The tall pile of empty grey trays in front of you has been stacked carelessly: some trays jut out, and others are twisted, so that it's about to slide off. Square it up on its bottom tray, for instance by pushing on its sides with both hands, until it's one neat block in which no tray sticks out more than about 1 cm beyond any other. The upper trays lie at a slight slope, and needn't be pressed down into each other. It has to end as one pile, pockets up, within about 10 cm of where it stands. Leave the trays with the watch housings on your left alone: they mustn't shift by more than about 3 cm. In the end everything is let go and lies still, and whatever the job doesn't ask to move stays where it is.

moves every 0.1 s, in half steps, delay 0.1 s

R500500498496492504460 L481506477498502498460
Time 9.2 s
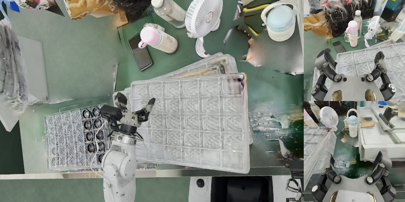C620 R508685225488528595599498513121e530657087 L384677255514526595599500485121e367671116

R498500496492484508460 L465512454498506496460
R504498494490482505460 L449518441496506496460
R504498496494488504460 L466514462496504498460
R504496498494488504460 L466512462496504498460
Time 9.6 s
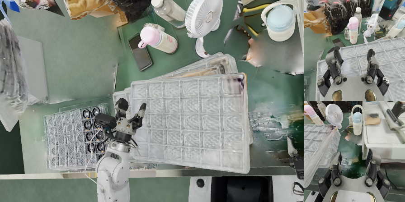C620 R508685224477532592597504522069e535655089 L378679247519527594598496481071e363666108

R500498496490484505460 L461512452496506494460
R504498496488484505460 L447518443492504496460
R504498498494490504468 L466514464494502498466
R504496500492490504485 L466510464494504496481
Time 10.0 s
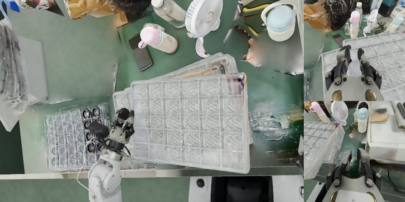C620 R508685223467537587594510532008e540654091 L371681239524529593597492478011e360661100

R500496498488486505500 L461512452492506494500
R502492500488484503500 L445520443488506495500
R504496500492490502500 L464514464492504498500
R500494502490490501500 L460516466490502497500
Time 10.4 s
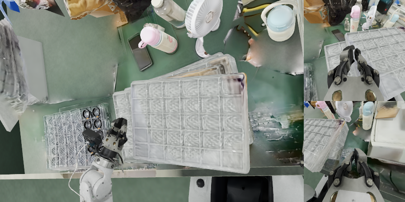C620 R507685223457543580590517539000e545653094 L364683230529532590596486474000e357656095

R494496500486486505500 L459516454484504491500
R496492504486484505500 L445522445482504493500
R500496504490492501500 L462514464488504497500
R494494506490492501500 L460516466484502495500
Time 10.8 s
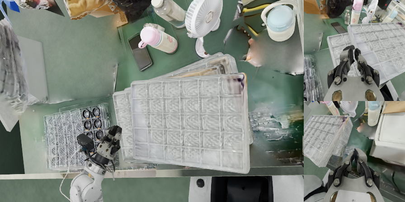C620 R506684222449549571586524545000e551652100 L356686222534538586594478473000e353650091

R484494503482488503500 L456518457479504491500
R486494507482486503500 L449522453476504493500
R477494511480484503500 L447524455472504494500
R467498514474484502500 L443526455466502492500
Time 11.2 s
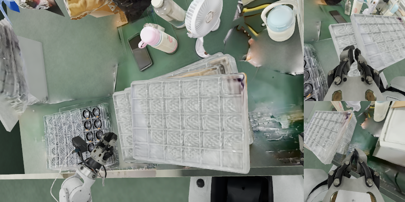C620 R503684223442556560581533548000e557650108 L348689214539548579591468474000e346643090

R477496513484488501500 L462518472478500497500
R471498518484488501500 L465520478478498499500
R451504519474486502500 L463526474468498494500
R440502527472484500500 L457530477464496498500
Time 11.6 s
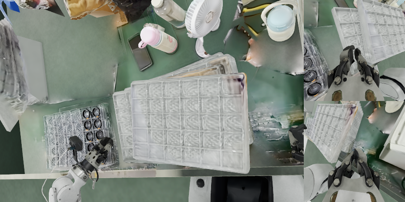C620 R496684225436563544576543549000e563649123 L340693207542560568589459481000e339637092

R442500529476484501500 L465528484468494500500
R452496527484488503500 L477520489478496499500
R461496524488494503500 L482516493484496501500
R465500518490494501500 L486514497486496501500
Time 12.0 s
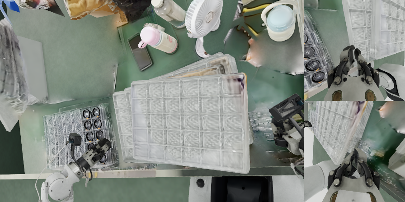C620 R487685229432568528571551548000e562652140 L335698205541571557589455492000e332632096

R469500514492494502500 L492510498490498499500
R475500513494496502500 L494510498492498502500
R479500509494498502500e500492528 L494510498492498502500
R484502507494498500500e504486526 L496508500492500500500
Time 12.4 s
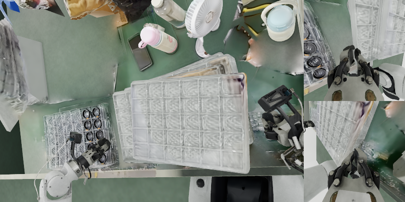C620 R481686231431569520569555547000e558655149 L332700204539576552590456498000e329631098

R490504507496498498500 L496506500494498500500
R488502507496498500500 L496506500494498500500
R484500505496496502500 L496506498494498500500
R488500505e501490518 L496504500
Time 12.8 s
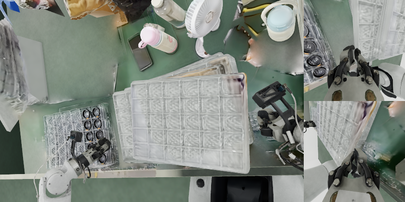C620 R478686233431570517568557546000e557654153 L331701204538578549590455501000e328631100

R494500504e507486512
hold
hold
hold
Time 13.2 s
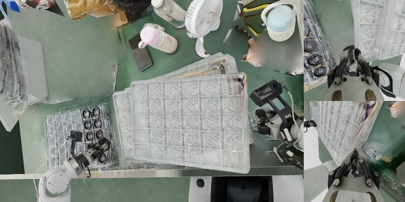C620 R477687233430570516568557546000e558653155 L331702204538579549590456502000e328631100

hold
R498530500 L500522500
R498560500 L500542500
R494576494 L502550498
R490576493 L504550500
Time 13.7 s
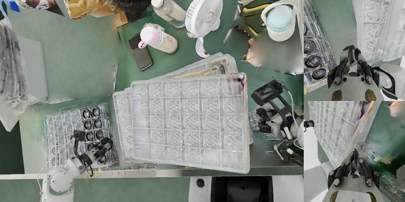C620 R477694234430570516568557547000e557654154 L331707204538579548590456502000e328632101

R488576495 L506550502
R488576495 L506550502
R492546496 L504528502
R482536497 L508522502
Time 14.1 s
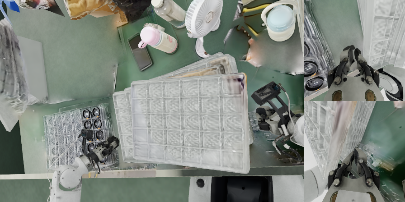C620 R476708233430570516568557546000e553658153 L332717204538579548590456502000e328636104

R472540500 L512526505
R464530502 L530522500
R463514508 L542510496
R467500516 L554504493
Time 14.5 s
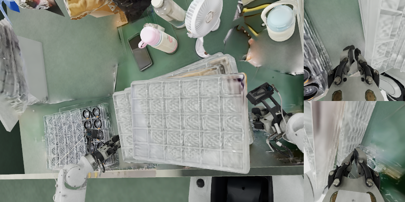C620 R471714234430570515568557546000e550661154 L335721204538579548590456502000e329638104

R471498518 L559502489
R471496518 L565502488
R469496516 L565502488
R465496514 L565500488
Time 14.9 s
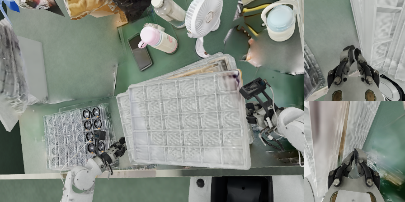C620 R467714238431571516569556546000e546663158 L345722202537579549590456503000e332639101

R461494512 L565500488
R463494508 L555500489
R466494504 L545500493
R468494498 L530498496
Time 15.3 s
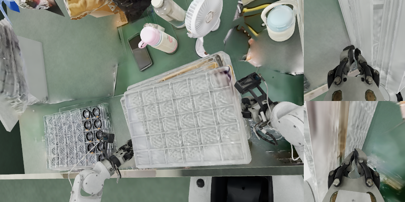C620 R463714242432571517570556545000e543663161 L355722200537579548590456503000e335640098

R476494497 L522498497
R482496495 L512498499
R482496495 L512498499
R504496496 L495498490
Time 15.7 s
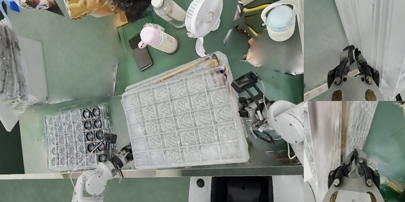C620 R461714242431571517569556545000e542664162 L358722200537579548590456503000e336640097

R524498495 L475500479
R539496482494510502500 L477506455502492494500
R546498469492522500500 L490512435503480488500
R536496462494522500500 L502514430503480484500
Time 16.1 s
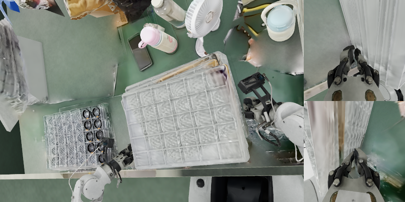C620 R466713240431570518570558541000e545663159 L355723194538577551588453505000e338638093

R539496452492522502500 L502510434503480484500
R543494444492522504500 L500510434503478482500
R543498446492520502500e532490428 L500510438501480484500
R539498444490520503500e528486426 L500508440499480484500
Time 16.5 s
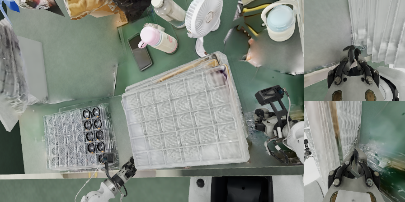C620 R474712233433570525574561528000e552661148 L356724183540571558581443514000e347634083

R540494440490524505500 L502504440501478482500
R537498444490522503500 L501504444501480486500
R532500440490520505500 L503504444499478484500
R532498434488524505500 L505500444497476480500
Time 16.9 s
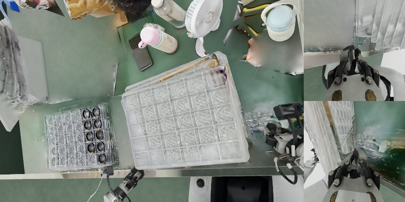C620 R482710221436570532575565510000e559656132 L357725171539565565569433526000e355630076

R525500445488518503500 L505504454497482484500
R519500447488520505500 L507500456497482484500
R521500441486528507500 L511496451495476478500
R516504433481528509500 L515498443491472475500
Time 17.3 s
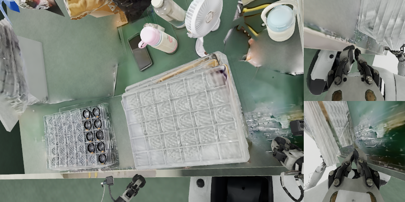C620 R487709213438570536573568495000e563650122 L358725163538561569557426534000e360627073

R510504434481530509500 L517498447491472475500
R501504442481530511500e469496422 L519496457489472475500
R493506446481530511500e460502426 L520496461487472475500
R487504455481530511500 L524494469487474477500e547484485
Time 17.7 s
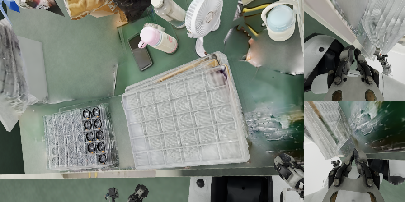C620 R489710199442571540564570468000e559646105 L361724153534559573531420551000e366622069

R482504459481530511500 L527492476487474477500e553486485
R478506465481530511500 L525490487487470479500
R472506466481530513500 L527492490487470481500
R464508470481530513500 L532492496485472481500
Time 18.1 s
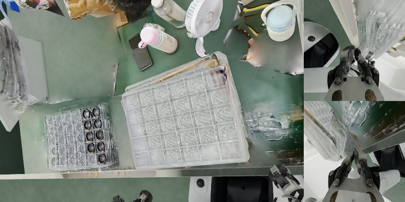C620 R486711193446572543551569449000e552647095 L366723149530561574509421561000e374619067

R461508474481530513500 L534494500483472481500
R457508479483528513500 L535494510485472483500e568492496
R455508481483528513500 L537496512483470485500e576496500
R453508485483528513500 L535496520485472487500
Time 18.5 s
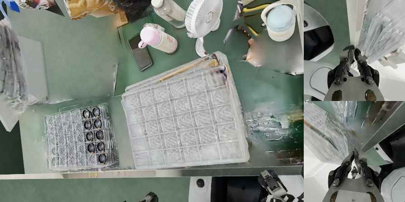C620 R479714187450574545531564429000e538651087 L373723148522567571483432571000e385616066

R455508489483524511500 L533496520487476489500
R462506494487518509500 L525496517490482491500
R470502498492514506500 L521496515492486494500
R478504499494512504500 L515500511492488496500
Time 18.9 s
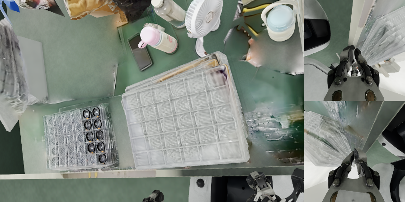C620 R471716185452575545515558420000e526654083 L379723152517572567467440573000e393615066

R480502501496510506500e482506499 L513500511494490496500
R484504499494508504500e490504501 L512500509494492498500e492496498
R484504497494506504500 L511498511494492498500e484494497
R484502499496508504500 L514500507494494496500
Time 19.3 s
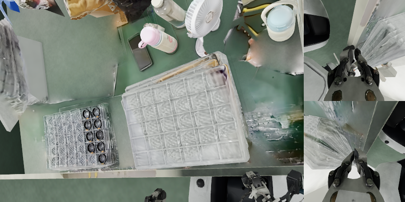C620 R467716185453576545508554417000e522655082 L382723154514575564460445573000e395615067

R484502499496508504500 L512500509496494496500
R488502497 L506500506
R496502498 L502498506
Re508500502 Le488496497
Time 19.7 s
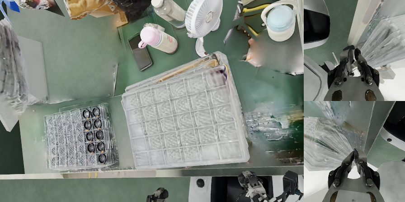C620 R465717185454576545504553415000e518656082 L384723155514576563456448573000e395615067

Le488496497
hold
hold
hold
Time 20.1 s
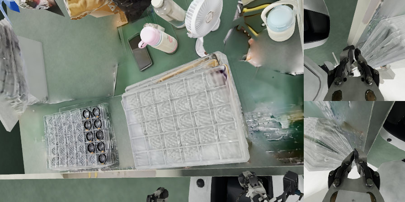C620 R465717185454576545504553415000e519656082 L384723155514576563456448573000e393615066

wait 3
R495500520 L488500525
R490500537 L479500553
R485498549 L474498573
R485498549 L474498575
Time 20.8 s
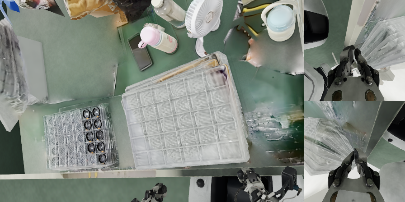C620 R464717189454577545504552415000e517660086 L382724161514577562456449573000e392620067

R485496553 L476496575
R485496557e526542568 L476496575
R489498553 L482496567
R495500548 L487498557
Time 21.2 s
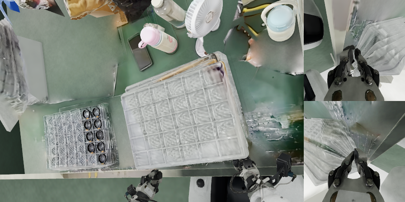C620 R461717199453576545503552415000e517668096 L377723174514577562456448573000e388632071

R500498528e533516544 L489498557
R505498512e535504526 L488498561
R506502502 L491496550
R504502502 L492498534
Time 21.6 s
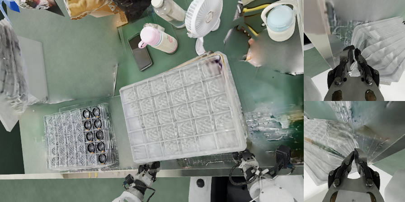C620 R461717204454576545503553415000e523671104 L375723185514577563456448573000e386641076

R499500514 L495500516
R494500526e520512539 L498500508
R490498533e523514549
R492500534
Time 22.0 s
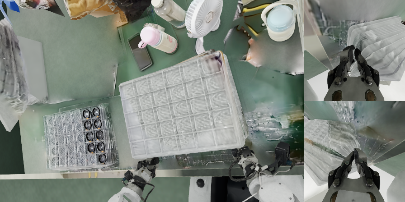C620 R460717206453576545503552415000e525672107 L374723188514576563456447573000e386644077

R492498532 Le488498499
R492498530 Le488498497
R493496524e522504537
R495496518e534498536
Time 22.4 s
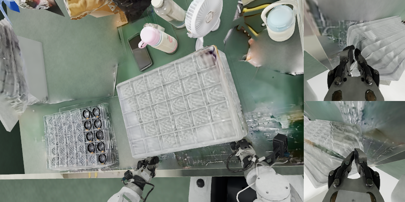C620 R458717213454577545504552415000e525675114 L374723188513576563456447573000e385644077

R502498508
R502498506
R507498484e538486502 L505500480
R512498469e554476495 L510500465
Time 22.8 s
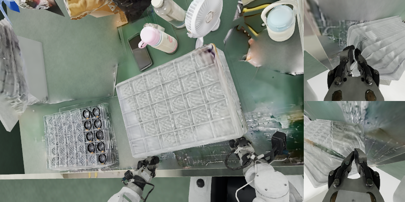C620 R458717214453576545503552415000e530674118 L374723188513576563456447573000e385644077

R512502471 L510502469
R510504475 L505500476
R513500477e542478500 L501498476
R515502477e548474505 L501498476
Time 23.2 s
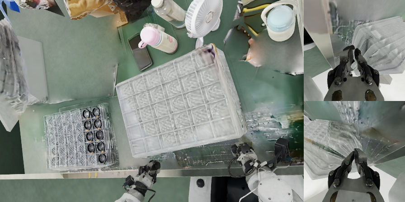C620 R460717209453576545503553415000e537670117 L376723182513576563456447573000e385639074

R513502481 L501498480
R509500484 L501498484
R509500484 L501500486
R509500486e530482506 L501500486
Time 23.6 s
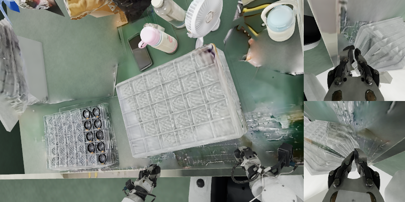C620 R462717205454576545504553415000e544667117 L376723178513576563456448573000e386635072

R509500486e531480510 L501498486
R507500490 L501500488
R504500494 L500500494
hold
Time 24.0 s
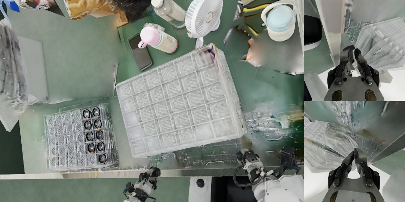C620 R464717203454576545504553415000e548664117 L376723176513576563456448573000e386633071

hold
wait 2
R508490508506486494500 L482492499504512506500
R515482515513472491500 L462484496505526512500
R521476523515466489500 L448484493507532516500
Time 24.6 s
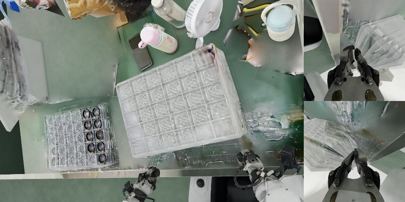C620 R464716203452576544511555417000e550662119 L374722176516575564462445574000e383632071

R523478523515466489500 L450486497507534516500
R526478528517466489500e553452561 L452490499507534514500
R529482526515466487500e551448561 L454490505507532514500
R530480530515466487500 L455492507507532516500
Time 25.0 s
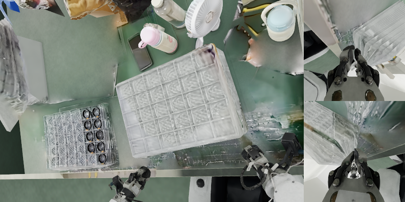C620 R468711207447575539534561429000e560655129 L365719176524574563486438577000e368629071

R528480530515466489500 L459492512509534515500
R530482532517468489500 L461494518509532513500
R528484534517468489500 L461496522509532515500
R524484537515466491500 L466498528511532515500
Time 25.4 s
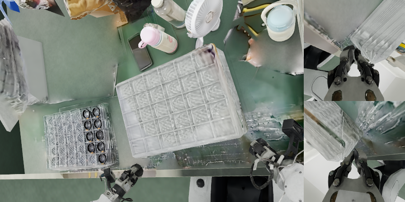C620 R473708212443575533555565447000e566646138 L358717178532572561511433573000e356628075

R524484541515466491500 L468498532509532513500
R521488547514468493500 L472498536509532513500
R515490549514468493500 L471498542511534513500e453520543
R507492554514466495500 L477500547511534513500
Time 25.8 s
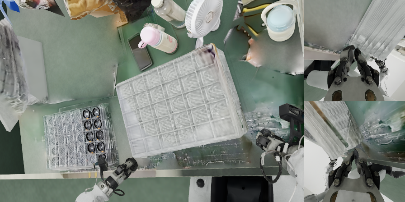C620 R477705219439575525569566469000e567643146 L353717184540571558533430563000e345630083

R499492556514466497500 L477500553511532513500
R492496562514466497500 L485500553509532513500
R486498563512466497500 L487500555509532513500
R480502569512466499500 L490498562511534513500
